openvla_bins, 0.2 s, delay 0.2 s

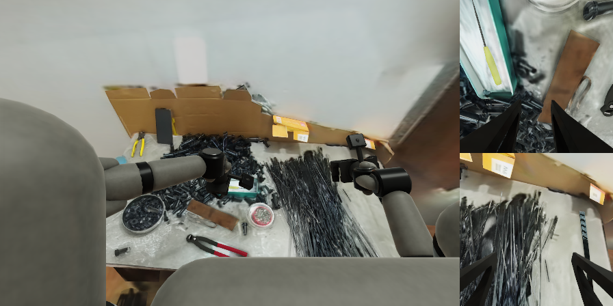R 396 45 705, 12 -8 99, 98 -14 -13, 89. L -34 138 719, 0 68 73, -19 72 -67, 35. Base. Camera 700, 2 -69 -72

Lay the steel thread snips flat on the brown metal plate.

128 128 128 128 128 128 254 108 148 126 126 131 133 103 128 128 128
